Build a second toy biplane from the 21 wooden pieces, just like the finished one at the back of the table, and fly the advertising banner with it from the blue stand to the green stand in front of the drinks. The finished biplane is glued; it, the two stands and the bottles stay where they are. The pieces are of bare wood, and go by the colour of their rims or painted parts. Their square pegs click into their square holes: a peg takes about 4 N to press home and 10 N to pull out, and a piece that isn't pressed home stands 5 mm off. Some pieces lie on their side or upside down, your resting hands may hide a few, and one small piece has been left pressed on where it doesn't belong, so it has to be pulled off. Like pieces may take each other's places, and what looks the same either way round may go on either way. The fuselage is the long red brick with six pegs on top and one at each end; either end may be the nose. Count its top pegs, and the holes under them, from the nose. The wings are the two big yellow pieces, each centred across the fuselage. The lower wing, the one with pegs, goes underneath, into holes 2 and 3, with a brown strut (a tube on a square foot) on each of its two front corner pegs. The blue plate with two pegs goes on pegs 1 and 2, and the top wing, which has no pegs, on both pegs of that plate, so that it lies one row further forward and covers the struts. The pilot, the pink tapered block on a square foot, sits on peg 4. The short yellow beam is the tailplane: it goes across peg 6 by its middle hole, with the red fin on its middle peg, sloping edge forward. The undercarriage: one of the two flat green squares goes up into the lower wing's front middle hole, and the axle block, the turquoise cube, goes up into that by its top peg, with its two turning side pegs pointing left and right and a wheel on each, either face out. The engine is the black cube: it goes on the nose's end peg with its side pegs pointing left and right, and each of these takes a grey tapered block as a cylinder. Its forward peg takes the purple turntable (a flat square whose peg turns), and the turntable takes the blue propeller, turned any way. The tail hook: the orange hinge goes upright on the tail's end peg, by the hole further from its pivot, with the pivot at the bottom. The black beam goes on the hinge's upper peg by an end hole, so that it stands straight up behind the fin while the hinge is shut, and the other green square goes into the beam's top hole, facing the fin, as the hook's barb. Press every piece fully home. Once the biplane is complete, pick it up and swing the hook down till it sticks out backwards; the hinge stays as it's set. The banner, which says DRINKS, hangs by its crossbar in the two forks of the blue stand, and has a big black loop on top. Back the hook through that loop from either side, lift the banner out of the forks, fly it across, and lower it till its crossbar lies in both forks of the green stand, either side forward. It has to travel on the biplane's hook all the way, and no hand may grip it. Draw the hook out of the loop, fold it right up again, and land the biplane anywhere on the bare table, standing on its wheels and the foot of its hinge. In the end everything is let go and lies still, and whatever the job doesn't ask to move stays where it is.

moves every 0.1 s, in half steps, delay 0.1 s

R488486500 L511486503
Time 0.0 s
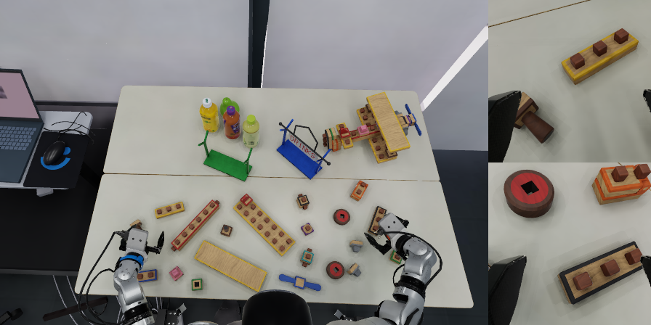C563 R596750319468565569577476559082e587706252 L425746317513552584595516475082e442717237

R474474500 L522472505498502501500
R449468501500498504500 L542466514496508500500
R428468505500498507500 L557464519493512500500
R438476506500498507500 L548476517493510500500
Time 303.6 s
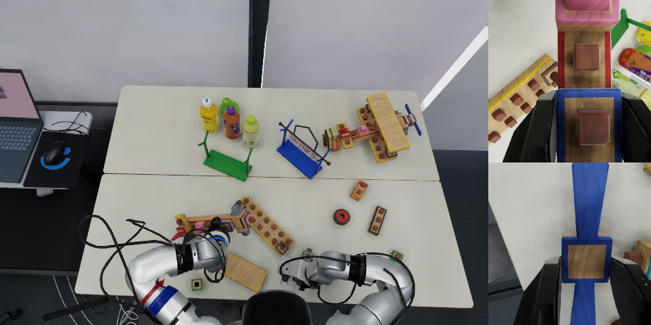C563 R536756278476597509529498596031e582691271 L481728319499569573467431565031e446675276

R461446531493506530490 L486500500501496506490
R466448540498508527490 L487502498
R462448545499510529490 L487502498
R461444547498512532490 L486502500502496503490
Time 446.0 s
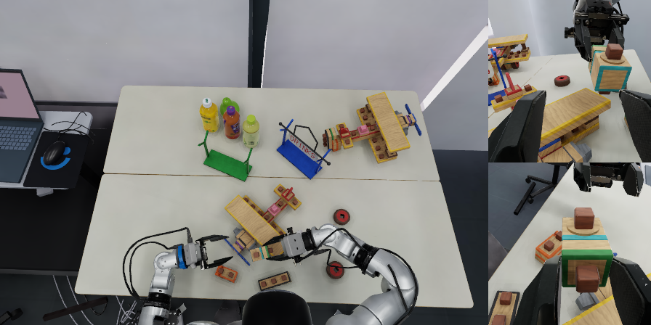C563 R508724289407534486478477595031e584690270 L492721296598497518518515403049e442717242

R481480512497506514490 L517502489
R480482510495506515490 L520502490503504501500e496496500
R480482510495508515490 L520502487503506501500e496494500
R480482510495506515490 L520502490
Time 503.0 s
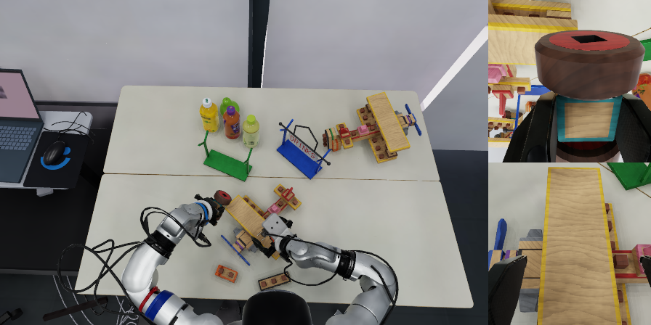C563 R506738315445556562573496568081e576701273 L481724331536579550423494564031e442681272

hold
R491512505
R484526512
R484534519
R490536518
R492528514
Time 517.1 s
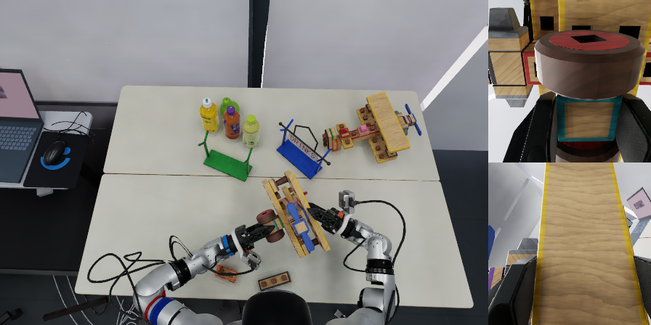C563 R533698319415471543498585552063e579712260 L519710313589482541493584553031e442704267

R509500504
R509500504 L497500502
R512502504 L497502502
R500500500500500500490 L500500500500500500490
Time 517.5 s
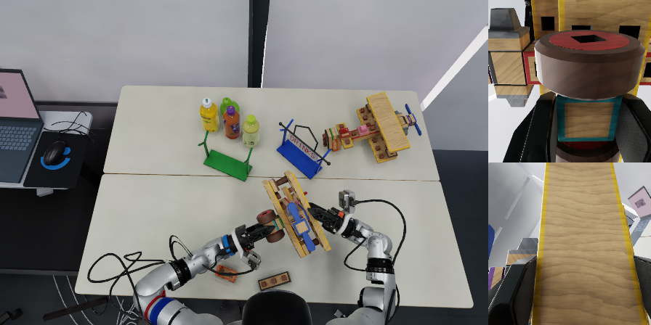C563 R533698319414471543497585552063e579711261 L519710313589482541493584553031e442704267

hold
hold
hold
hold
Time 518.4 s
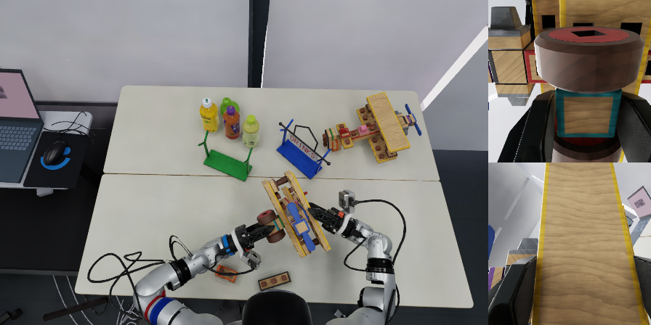C563 R533698319414472543498585552063e579711261 L519710313589481541493584554035e442704267

hold
hold
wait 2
L483508492
L466512483
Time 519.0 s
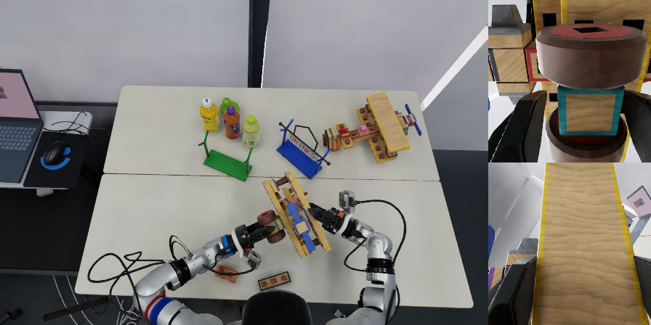C563 R534699319414472543498586552063e579711261 L519710313589481541493584554049e442703266

L452524471496500500500
L451530462492502498500
L462532462479498496505
L476528468466496495505
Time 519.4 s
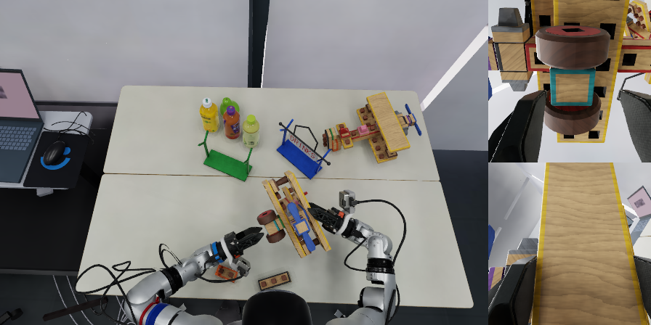C563 R533698319414472543498585552063e579711261 L511714309589484543492586550049e438701261

L488524472458494493500
L490526476454492493500
L491530475452492494500
L493530474450492495500
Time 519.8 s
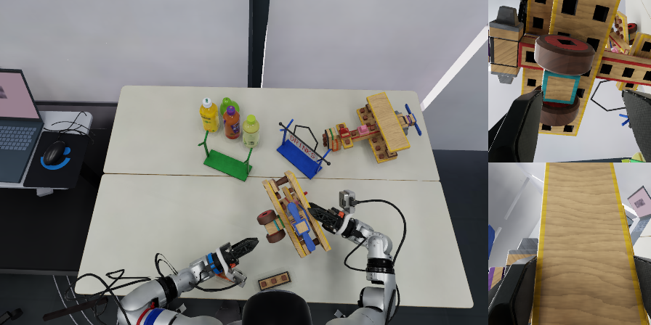C563 R533698319414472543498585552063e579711261 L508719304587491549494595530053e435699257

L494530475451492497500
L496530474451492497500
L496530474450492495500
L498530473450490495500
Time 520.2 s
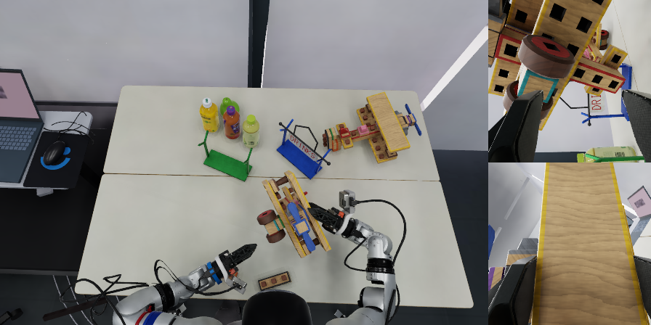C563 R533698319414472543498585552063e579711261 L507723300584502554495600504053e434697255

L497530472450492495500
L497530472450492495500
L497532472450492495500
L498532471450492495500
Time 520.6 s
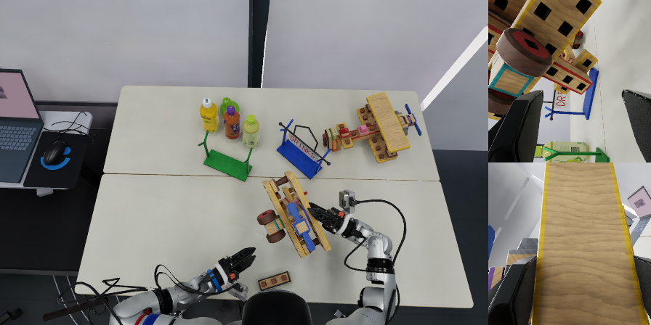C563 R533698319414472543498585552063e579711261 L506728297582515556498597477053e433695253

L498532471449492497500
L498530471449492497500
L499530468449492497500
L499532468449492497500
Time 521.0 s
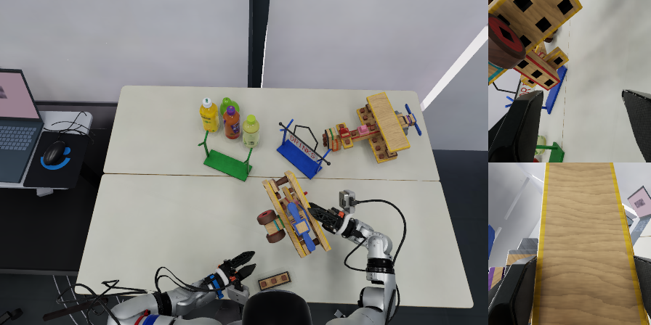C563 R533698319414472543498585552063e579711261 L506732293580526555501589455053e433693252

L499532468449492497500
L499532468447492495500
L499532468447492495500
L500530465447492495500
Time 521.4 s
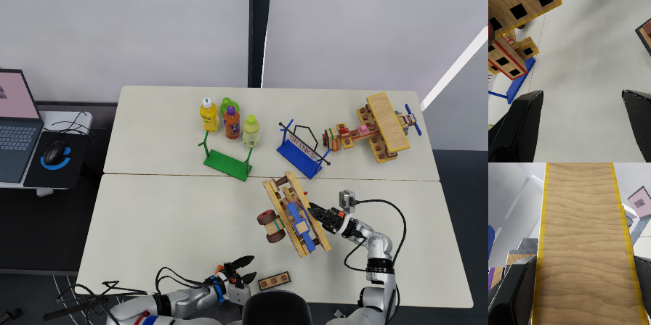C563 R534698319414472543498585552063e579711261 L506737288578540549507572431053e433692251

L500530465449490497500
L499530468449490497500e498506489
L498532471449490497500
L499528475452492494500
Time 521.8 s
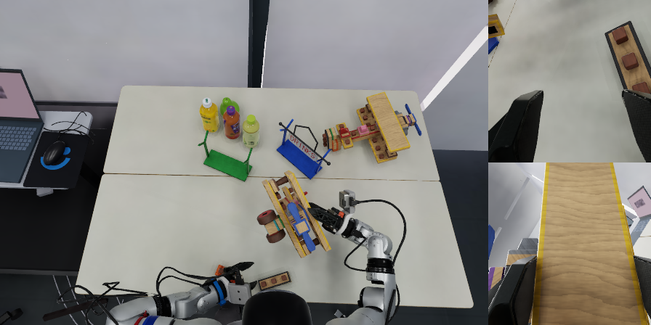C563 R534698319414472543498585552063e579711261 L506742283576551540512550414053e433692251

L501524476453492496500
L504526472450492495500
L505526471450492495500
L507526472454492493500
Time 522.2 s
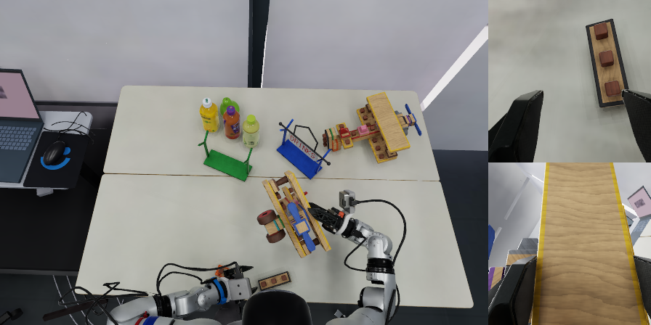C563 R534698319414472543498585552063e579711261 L506746279576558530518526405053e433694251

L502522480466494498500
L502520485476496499500
L503520486483498499500
L506520487485498498500
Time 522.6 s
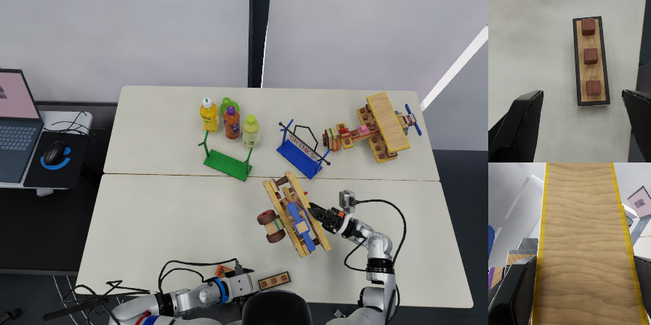C563 R534698319414472543498585552063e579711261 L507748276576561523522509403053e433695252

L503522486486498500500
L505522485484500501500
L503518486487500501500
L502512487491500501500
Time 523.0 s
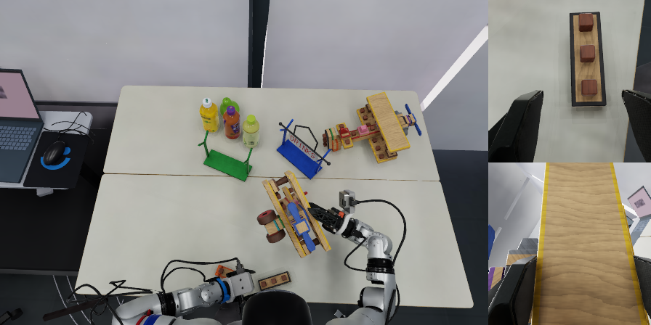C563 R534698319414472543498585552063e579711261 L508751276577561520523504403053e434698252

L500508488493500500500
L500506488
L500506488
L502504487
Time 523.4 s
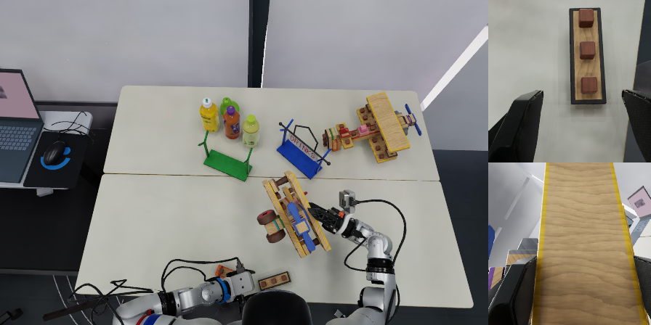C563 R534698319414472543498585552063e579711261 L508751276576562519523502403053e434698253

L501504490
L501502494
L501502497
L501502497
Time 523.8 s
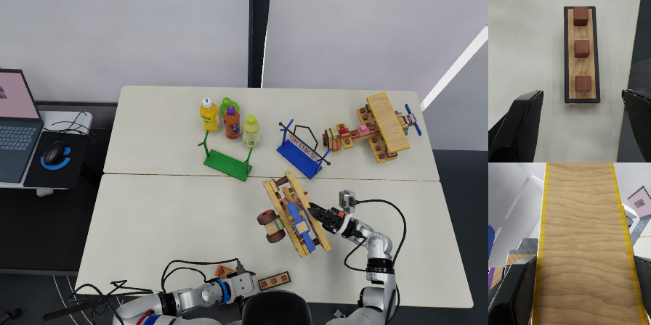C563 R534698319414472543498585552063e579711261 L508752274576562518523500403053e434699252

hold
hold
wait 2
L507512503
L515524505
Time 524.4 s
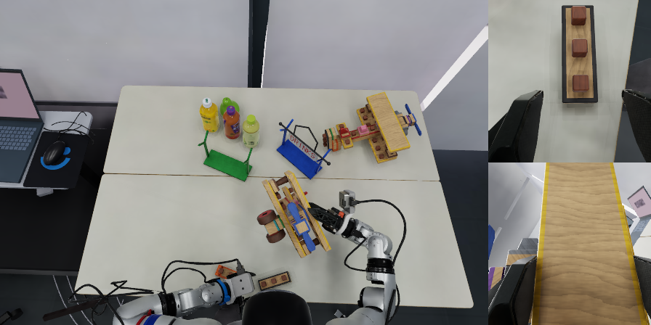C563 R534698319414472543498585552063e579711261 L508752274577562517523499403053e434699252

L518534506
L512532509
L508528509
L503518508
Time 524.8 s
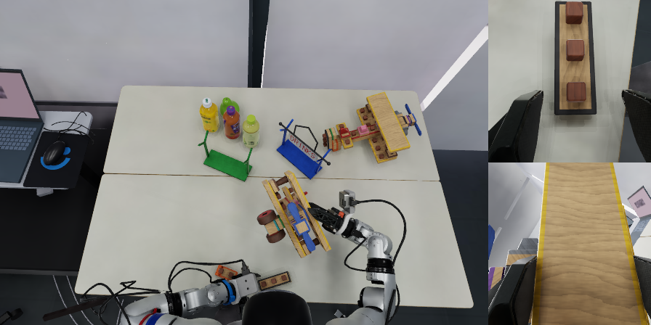C563 R534698319414472543498585552063e579711261 L512757274578561516522498402053e436705253

L503514505
L503512505
L506514506
L507516507
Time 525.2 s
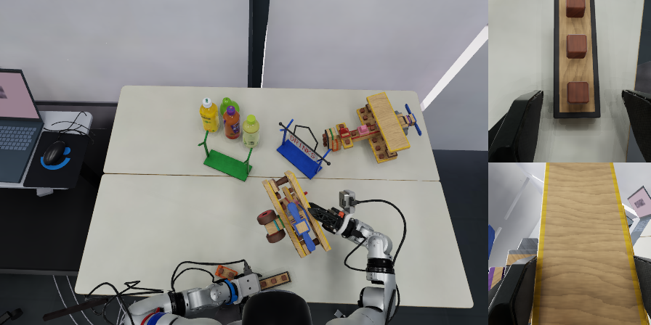C563 R534698319414472543498585552063e579711261 L513759274577561516522498402053e438707254

L507516507504498502500
L504510507
L499506506504498502463
L498502504504500502463
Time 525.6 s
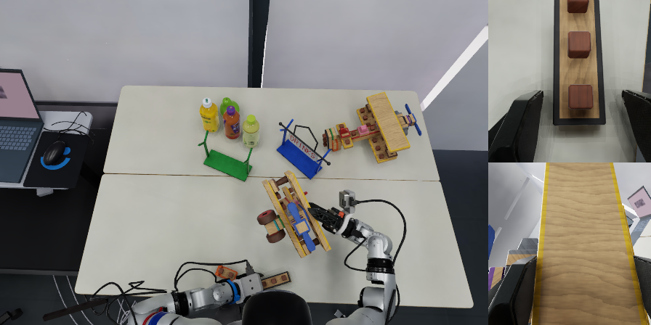C563 R534698319414472543498585552063e579711261 L514761275577562517522498403047e439710254

L498500504504500502476
L499500503503500501486
L499500503503500501486
L499500503501500502486
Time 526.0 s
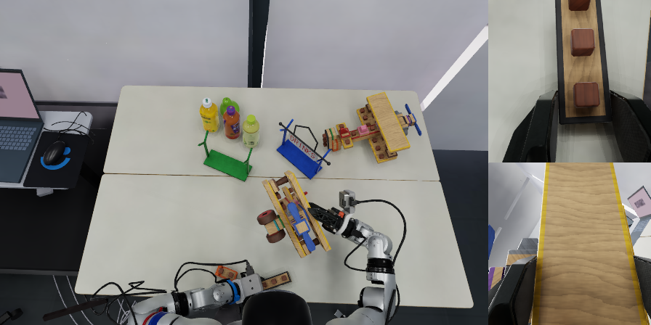C563 R534698319414472543498585552063e579711261 L514761275577562517522499403031e439710254

hold
hold
hold
hold
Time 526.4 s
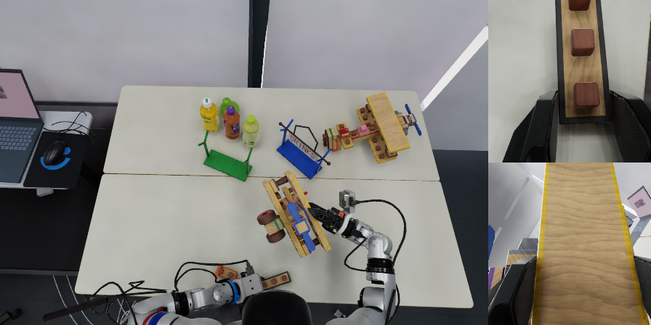C563 R534698319414472543498585552063e579711261 L514761275576562517522500402031e439709254

L495482503503500501490
L491466501506500501490
L483446503504512502490
L481436507503526501490
L469442510500536504490
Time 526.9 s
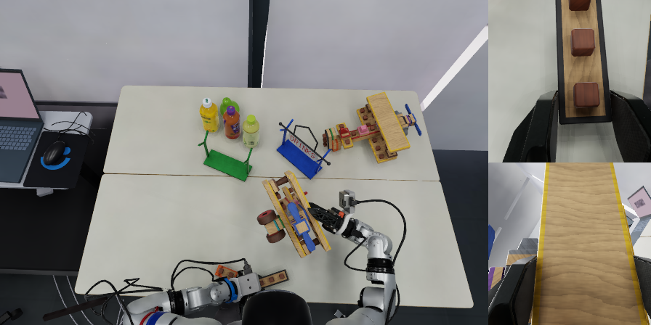C563 R534698319414472543498585552063e579711261 L511756277575564518519504402031e437704255

L466450507498540504490
L457460510497540507490
L450468514498540508490
L445476513498538513490
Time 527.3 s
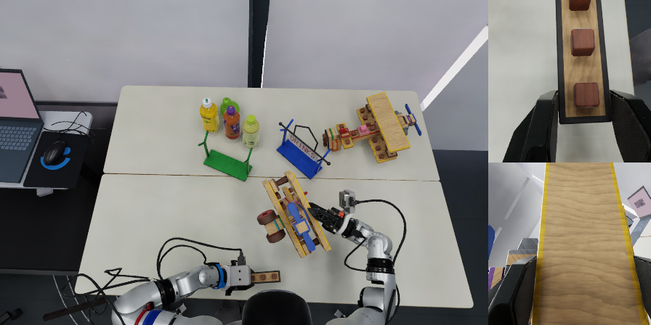C563 R534698319414471543498585552063e579711261 L503749278573568500496504400031e434694257

L445482513498536513490
L460488511501526509490
L462494511502522511490
L463496509501520513490
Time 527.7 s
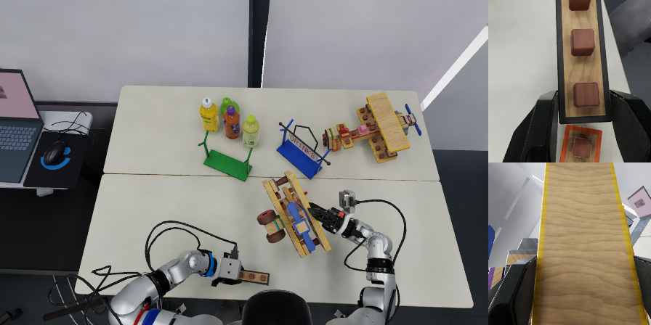C563 R534698319414471543498585552063e579711261 L496747280569572486478502402031e434690257

L462498511501520513490
L470498509501516509490
L479502508503512508490
L485506507501510506490
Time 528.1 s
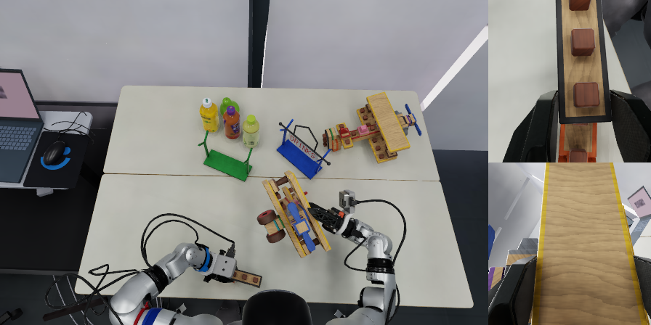C563 R534698319414471543498585552063e579711261 L490747280561576478467499406031e434690259

L487510506501510506490
L486510504501510506490
L486510504503510508490
L489508505501508506490
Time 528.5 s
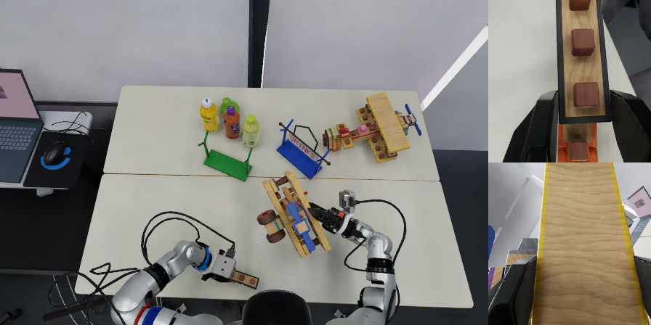C563 R534698319414471543498585552063e579711261 L488749280557578475461498408031e435691259

L493504504500506504490
L493500504
L496496505
L496496505
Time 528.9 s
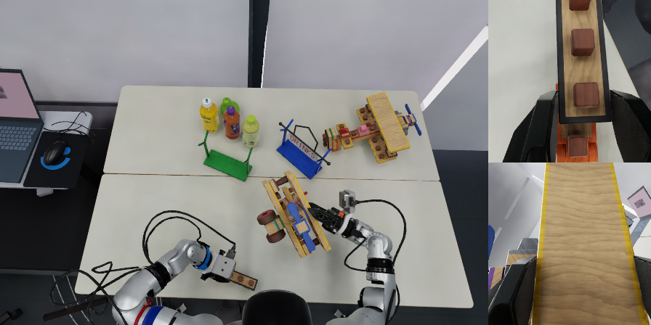C563 R534698319414471543498585552063e579711261 L487750280554580473459497409031e435691260

L497496507
L499496506
L499496506
L499496503
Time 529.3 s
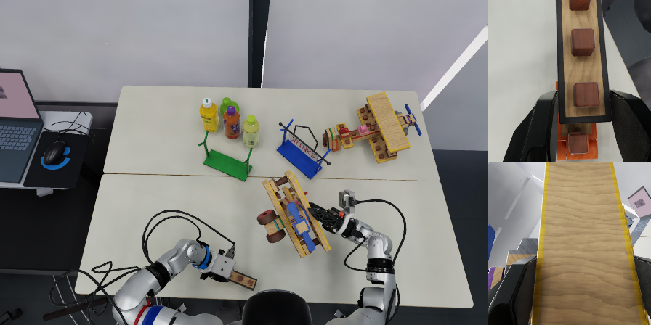C563 R534698319414471543498585552063e579711261 L487750280554580473458497409031e435691260

hold
hold
hold
hold
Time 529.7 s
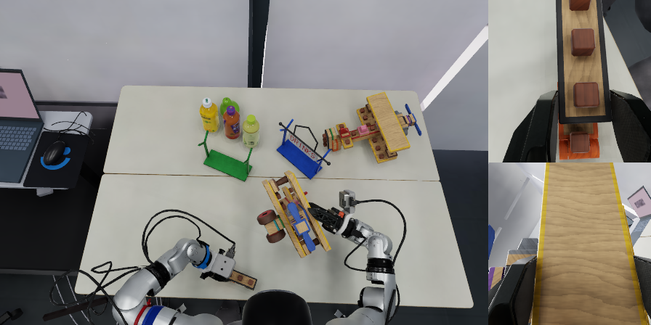C563 R534698319414471543498585552063e579711261 L487750281554580473458498409031e435691260

L499502503
L499504503501502497490
L501504502
L503506501
L501506497
L501508497
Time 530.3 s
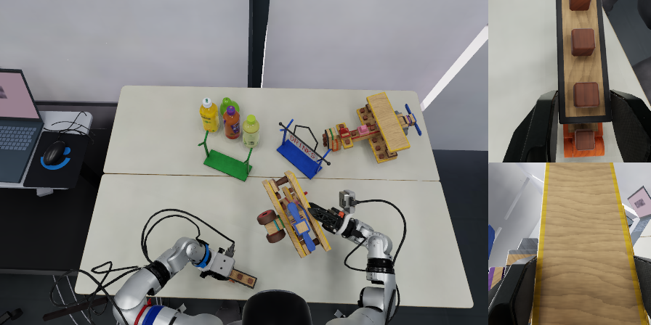C563 R534698319414471543498585552063e579711261 L487750282555579474458499409031e435692261

L500506496
L500506496
L500506496
L500506496
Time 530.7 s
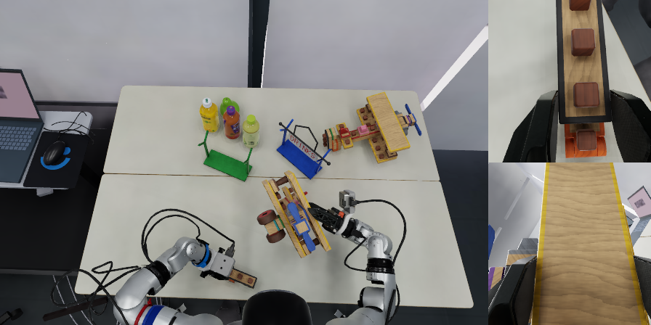C563 R534698319414471543498585552063e579711261 L487750282555579474458499409031e435692261

L500504496
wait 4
L502502499
L502504499498498501490
hold
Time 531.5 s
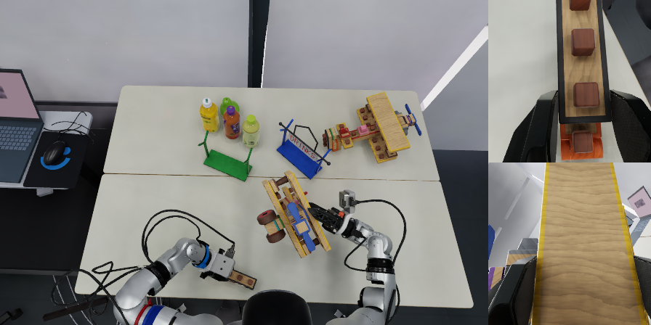C563 R534698319414471543498585552063e579711261 L487751281554579473457498410031e435692261

hold
L500502500
L500504500
L500504500
